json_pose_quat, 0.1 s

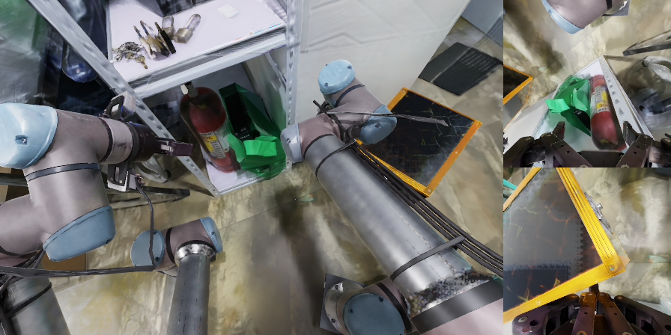R 510 -233 396, 16 -37 -91, -49 77 -40, 0. L 262 230 606, 49 -2 -87, 3 100 -1, 88. Camera 58 -90 1048, 37 23 -90, 26 -96 -14
{"right": {"position": [0.510, -0.233, 0.396], "rotation": [0.026, -0.266, 0.941, -0.206], "gripper": 0.000}, "left": {"position": [0.262, 0.230, 0.606], "rotation": [0.252, 0.012, 0.968, -0.006], "gripper": 0.088}}

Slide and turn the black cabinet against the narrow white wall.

{"right": {"position": [0.503, -0.236, 0.396], "rotation": [0.014, -0.265, 0.942, -0.208]}}
